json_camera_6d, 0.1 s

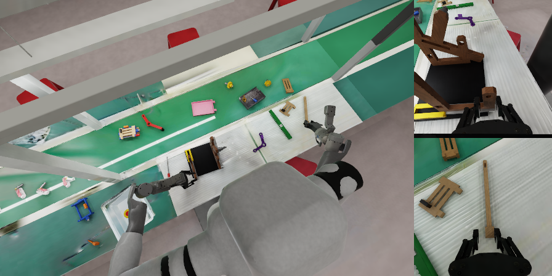R 585 -92 1040, 7 -45 89, 99 10 -3, 28. L -68 201 935, 82 -11 56, 32 91 -28, 28. Camera 1014, 0 -29 -96
{"right": {"position": [0.585, -0.092, 1.040], "rotation": [0.077, -0.890, -0.450, 0.995, 0.100, -0.027], "gripper": 0.028}, "left": {"position": [-0.068, 0.201, 0.935], "rotation": [0.473, -0.409, -0.780, 0.318, 0.905, -0.282], "gripper": 0.028}}

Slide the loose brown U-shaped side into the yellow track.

{"right": {"position": [0.585, -0.092, 1.040], "rotation": [0.078, -0.890, -0.449, 0.995, 0.100, -0.026], "gripper": 0.027}, "left": {"position": [-0.073, 0.188, 0.939], "rotation": [0.473, -0.408, -0.781, 0.319, 0.906, -0.280], "gripper": 0.028}}
